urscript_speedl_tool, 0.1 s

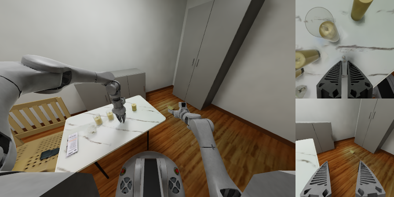R 265 529 605, 2 51 86, 100 -2 -1, 119. L -225 574 508, 1 100 0, 99 0 -17, 20. Base. Camera 601, 0 55 84, 100 0 0

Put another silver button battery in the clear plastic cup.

speedl(in_tool([0.000, 0.000, 0.000, 0.00, 0.00, 0.00]), a=5) # right
rq_move(2) # right
speedl(in_tool([-0.005, 0.009, 0.031, -0.02, -0.02, -0.03]), a=5) # left
rq_move(208) # left
set_base([0.000, 0.000, 0.00])
